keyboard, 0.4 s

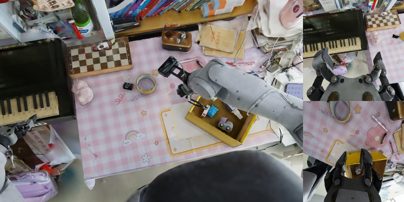R 119 874 315, -21 95 25, 65 -5 76, 42. L -453 793 182, -6 59 81, 100 2 6, 121. Camera 1032, 0 96 28, 100 0 0

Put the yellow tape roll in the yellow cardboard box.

R> a54 f9 w11 q2 j1
